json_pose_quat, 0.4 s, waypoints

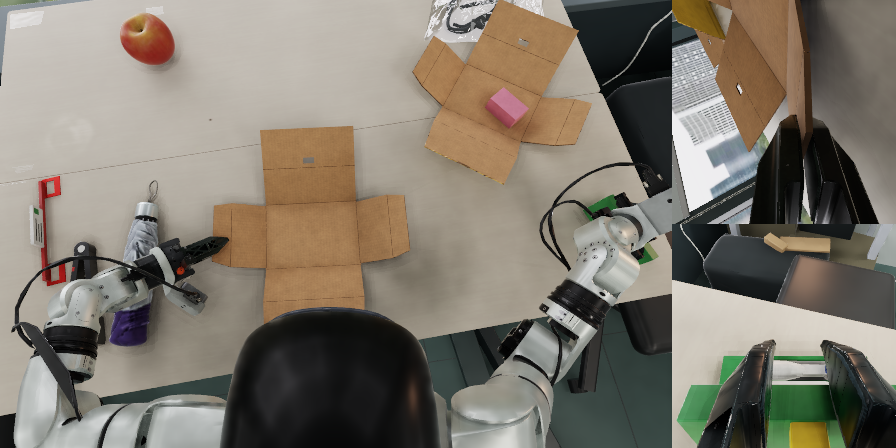R 284 -484 66, 36 -77 -53, -91 -42 0, 27. L 251 190 35, 51 -75 -42, -1 48 -88, 2. Camera 76 3 671, 31 0 -95, 0 -100 0
{"right": {"position": [0.284, -0.484, 0.066], "rotation": [0.261, 0.736, -0.472, 0.409], "gripper": 0.027}, "left": {"position": [0.251, 0.190, 0.035], "rotation": [0.226, -0.141, 0.830, -0.489], "gripper": 0.002}}

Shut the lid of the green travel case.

{"right": {"position": [0.284, -0.487, 0.045], "rotation": [0.245, 0.752, -0.482, 0.376], "gripper": 0.028}, "left": {"position": [0.252, 0.191, 0.035], "rotation": [0.227, -0.141, 0.830, -0.489], "gripper": 0.000}}
